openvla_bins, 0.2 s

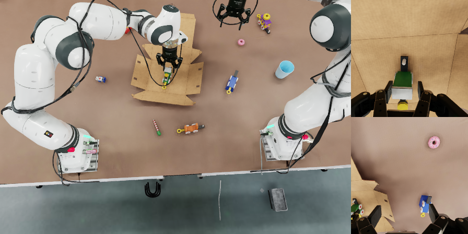R 271 -443 1106, -6 61 79, 97 21 -8, 88. L -36 -260 1222, -5 56 83, 97 22 -9, 51. Camera 1139, -1 -31 -95

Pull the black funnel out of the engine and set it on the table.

128 128 128 128 128 128 255 128 127 126 128 128 128 146
